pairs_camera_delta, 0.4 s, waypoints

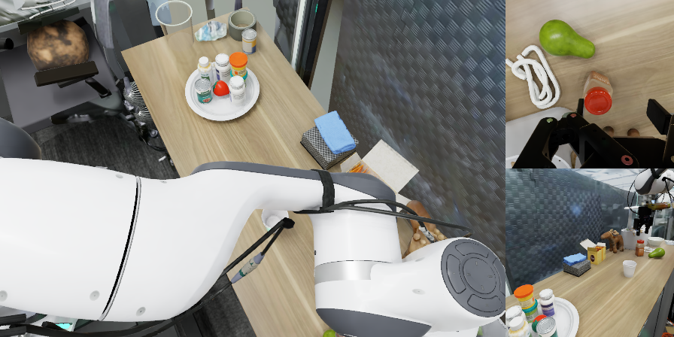R 208 254 613, 1 45 89, -18 -88 45, 77. Camera 813, 0 -44 -90

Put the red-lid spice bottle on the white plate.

position x=+20 y=+16 z=-3 rotation rx=+1.0 ry=-0.8 rz=-0.6 grip=-1
